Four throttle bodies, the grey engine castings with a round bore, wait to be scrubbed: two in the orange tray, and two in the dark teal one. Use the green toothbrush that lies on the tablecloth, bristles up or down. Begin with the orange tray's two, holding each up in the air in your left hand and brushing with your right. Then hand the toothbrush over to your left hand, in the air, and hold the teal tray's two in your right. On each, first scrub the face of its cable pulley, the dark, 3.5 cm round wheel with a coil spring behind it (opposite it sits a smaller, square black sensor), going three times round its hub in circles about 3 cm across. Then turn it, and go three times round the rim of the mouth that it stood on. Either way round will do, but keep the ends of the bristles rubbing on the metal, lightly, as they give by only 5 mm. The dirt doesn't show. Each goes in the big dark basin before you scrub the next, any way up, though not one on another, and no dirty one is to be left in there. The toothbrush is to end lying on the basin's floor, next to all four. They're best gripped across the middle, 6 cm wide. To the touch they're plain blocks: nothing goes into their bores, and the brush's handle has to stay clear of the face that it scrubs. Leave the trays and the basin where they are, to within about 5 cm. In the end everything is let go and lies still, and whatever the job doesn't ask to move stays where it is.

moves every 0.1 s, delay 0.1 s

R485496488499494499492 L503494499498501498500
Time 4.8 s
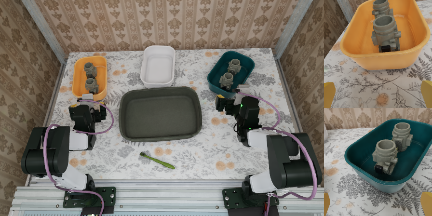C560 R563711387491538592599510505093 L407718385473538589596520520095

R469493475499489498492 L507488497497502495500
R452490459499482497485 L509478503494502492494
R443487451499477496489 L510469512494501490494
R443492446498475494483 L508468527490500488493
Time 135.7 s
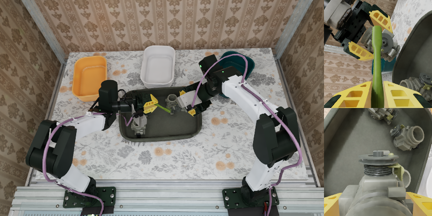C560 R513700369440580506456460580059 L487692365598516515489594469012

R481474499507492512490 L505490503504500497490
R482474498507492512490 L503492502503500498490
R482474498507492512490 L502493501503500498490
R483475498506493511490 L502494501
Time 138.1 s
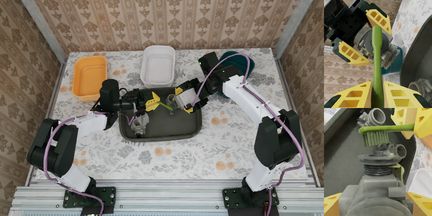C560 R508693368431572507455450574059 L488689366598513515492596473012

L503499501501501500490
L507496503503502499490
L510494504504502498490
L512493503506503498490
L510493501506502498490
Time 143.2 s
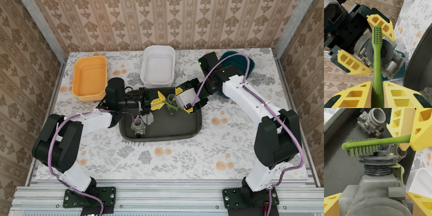C560 R508694369431572507455450574059 L493688366599510511493597476012

L483503514499494501490
L482512512493494503490
L483519508488495505490
L488524501484497506490
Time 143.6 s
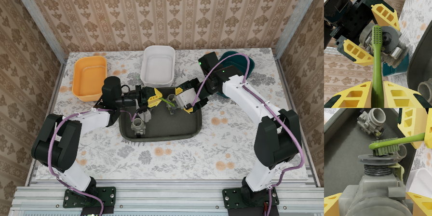C560 R508694369431572507455450574059 L490689370598511516493597475012

L493528495481498507490
L499525490483500506490
L503523487485502506490
L507513488491503503490
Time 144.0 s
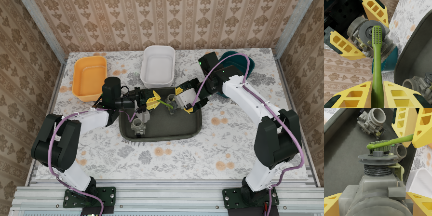C560 R508694369431572507455450574059 L489693369598517515490593464012

L511504488497504501490
L513495491504504499490
L512489495509503497490
L507482502513501495490
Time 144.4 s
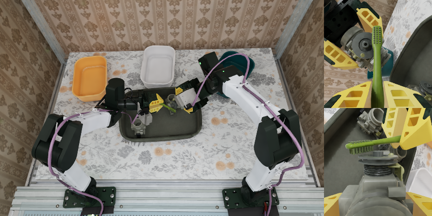C560 R508694369431572507455450574059 L493692365598515510489594466012

L502479507515499494490
L495481511514497495490
L490484514511496496490
L486495514504495499490
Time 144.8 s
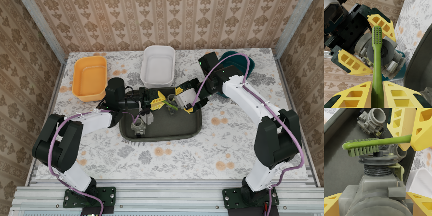C560 R508694369431572507455450574059 L493688366599510511493597477012

L483504514498494501490
L482513512492494503490
L483519508487495505490
L488525501483497506490
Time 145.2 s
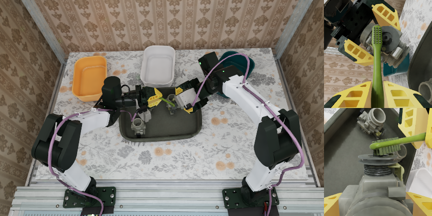C560 R508694369431572507455450574059 L489689370598511516493596474012

L493529495481498507490
L499526490483500507490
L503523487484502506490
R499498499498501501490 L491509480493503503490
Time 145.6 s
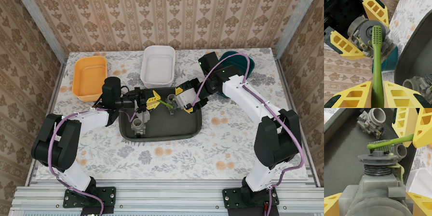C560 R508694369431572507455450574059 L489693369598517515490593463012

R500497499496501502490 L481495473502503500490
R498490496490504504490 L473485468511502497490
R497483494484507507490 L471474465519503495490
R492478487474509509490 L472467466527504493490
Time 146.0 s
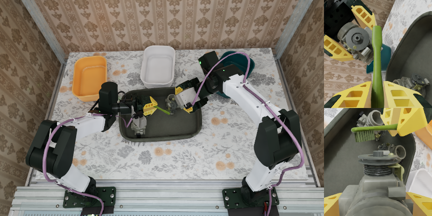C560 R508690368429571505458452577059 L483693362597516516490593466012

R489477481466511510490 L474465464532504492490
R484479473459511510490 L474464462536504493490
R480481466456510509490 L473463461539504494490
R476482462453509508490 L473461461542504495490
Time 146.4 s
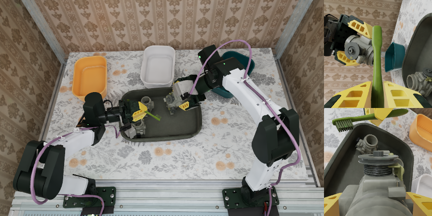C560 R504682364423563494471473592059 L475686352598505520497600494012

R471481459452507508490 L474464461542503497490
R468478458451506507490 L476468461542502499490
R469475460451505506490 L478470461542501500490
R469473463451504505490 L481473464542499502490
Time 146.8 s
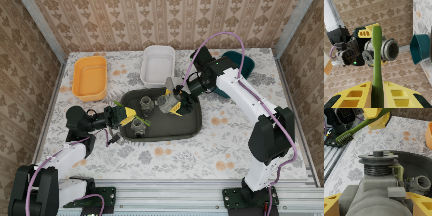C560 R493675353417549473478515596059 L466676342598492520500593537012

R469473464451502504490 L484475467541498503490
R473477468456500502490 L490479476535497503490
R476480472461499501490 L495485484528498502490
R484485481471499501490 L501493495516499501490
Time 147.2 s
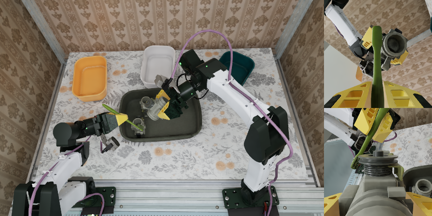C560 R485669344416535459479549585059 L463669336597487518498576564012

R490489488480499501490 L504499504508499501490
R494493494487499502490 L506503508502500501490
R495496497492499502490 L506502510500499500490
R496497497495498502490 L503500510
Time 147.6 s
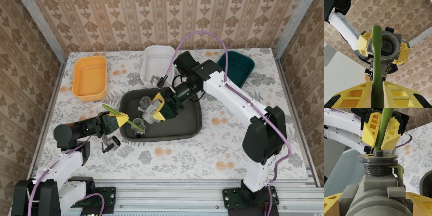C560 R484667343416532456480558579059 L464671337598488516499574567012

R496498498496498502490 L501497509
R496498497496498502490 L499496508500497499490
R497499496496498502490 L499496507499497499490
R498500497496498502490 L499496507499497499490
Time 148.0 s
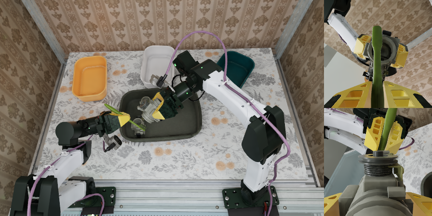C560 R483666343416530454479559578059 L465671338598488516499575566012

R499500498498499501490 L499495506500497499490
L499496505
L499498503
hold
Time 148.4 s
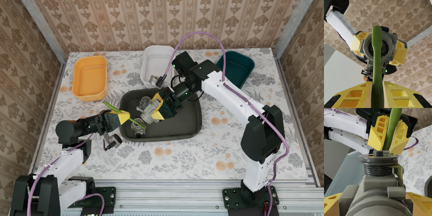C560 R483666342416528453478560577059 L465671339598487518498575566012

hold
L500498499
hold
hold
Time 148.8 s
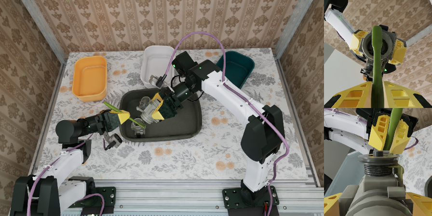C560 R483666342416528453478560577059 L465670339597487519497575566012

hold
hold
L503502504499500500490
L506503508497501500490
L509505512495501501490
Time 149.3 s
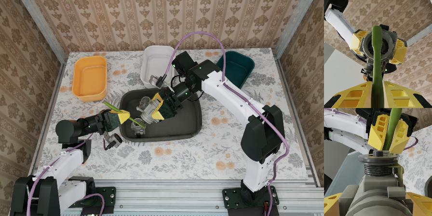C560 R483666342416528453478560577059 L466670340598487518498575566012

L511508516493501501490
L509510514493500501490
L507511512493500501490
L504509508495499500490
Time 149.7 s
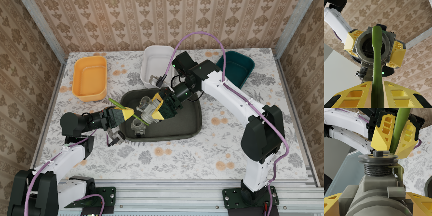C560 R483666342416528453478560577059 L468671342598489517498578562012

L502505506497499500490
L501503505
L500503505
L500502505
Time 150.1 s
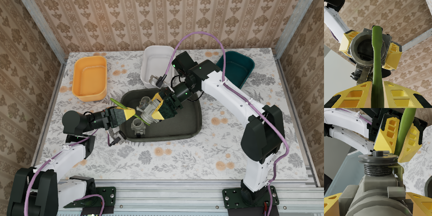C560 R483666342416528453478560577059 L469672343598489517498579561012

L500502504
L500502504
L500501503
hold
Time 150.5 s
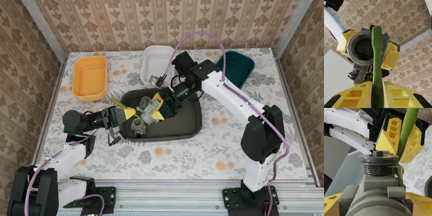C560 R483666342416528453478560577059 L469673344598490518498580560012

hold
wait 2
L502497497501501500490
L504496494502502500490
L505494490503503499490
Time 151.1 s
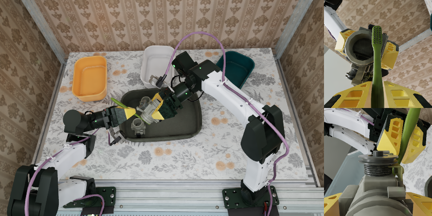C560 R483666342416528453478560577059 L469672344598489517498580560012

L505492488504504499490
L502488486506503499490
L500484485508502499490
L497481485509500498490
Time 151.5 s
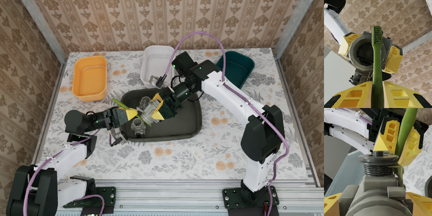C560 R483667342416528453478560577059 L470671342598489515500578562012

L495482487509499498490
L492484491508497499490
L490485494508496499490
L488487496507495499490
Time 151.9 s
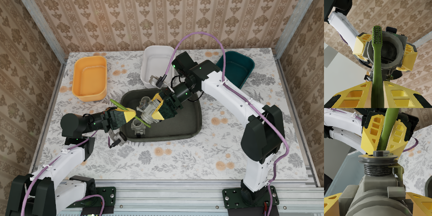C560 R483667342416528453478560577059 L470667338598486514500573569012

L487490500506494499490
L489492501504495499490
L491494500504496499490
L493494499503497499490
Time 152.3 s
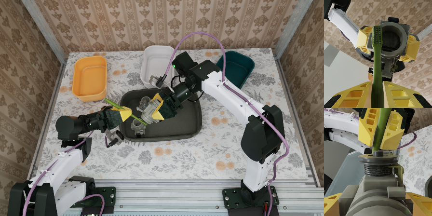C560 R483667342416528453478560577059 L467665339597486518497571571012

L495495498503498499490
L496495497503498499490
L496495497503498499490
L496495497503498499490
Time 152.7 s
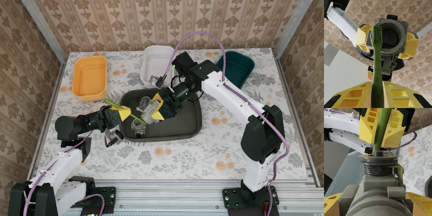C560 R483667342416528453478560577059 L466665340597485519497570571012

L497497497
L498499498
hold
hold
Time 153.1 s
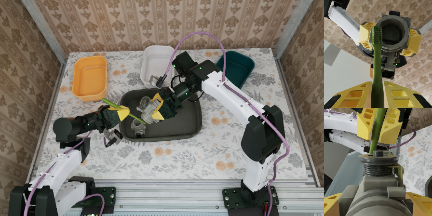C560 R483666342416528453478560577059 L466663339597484519496568573012

L500502500
L500503501
L500503501
L500503501
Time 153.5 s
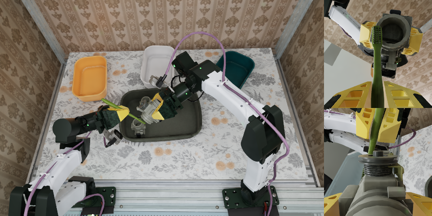C560 R483666342416528454478560577059 L466663339597484520496568574012

L500503501
L501502501
L501502500
L500502500
L500502500
L501502500
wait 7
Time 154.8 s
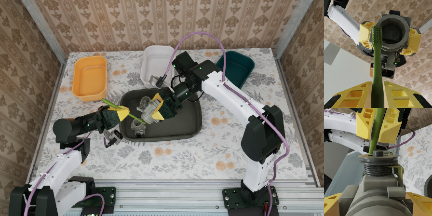C560 R483667342416529454478560577059 L466664339597484520496569573012

hold
hold
hold
L497501503499499501490
L495502506499498501490
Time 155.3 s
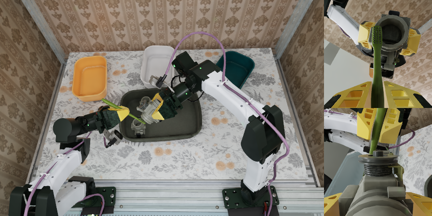C560 R483667342416529454478560577059 L466664339597484520496569572012

L494505509497498501490
L494506511497497500490
L496510512495499501490
L498512511494500501490
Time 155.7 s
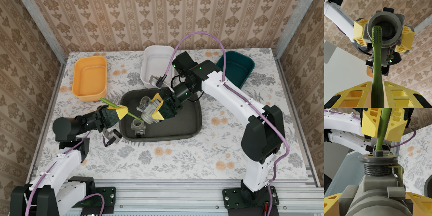C560 R483667342416529454478560577059 L464665342596485524494571570012

L500513510494501501490
L503514508493502501490
L506514505493504501490
L509514502493505500490
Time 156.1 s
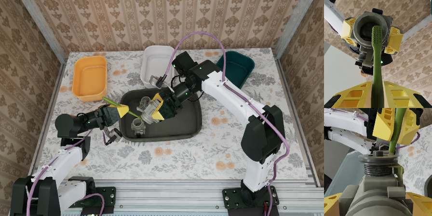C560 R483667342416529454478560577059 L464669345596487525493576565012

L510513500494506500490
L512510497495507500490
L510505495498506500490
L508501494500506500490
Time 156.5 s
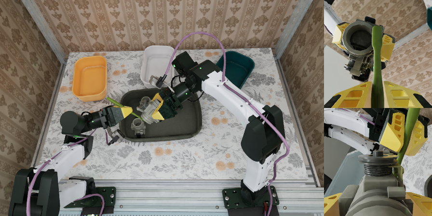C560 R483667342416529454478560577059 L467673345597489522495580560012

L505500495500504500490
L504500496500504500490
L503500496501504500490
L503499496501504500490
L503499496501503500490
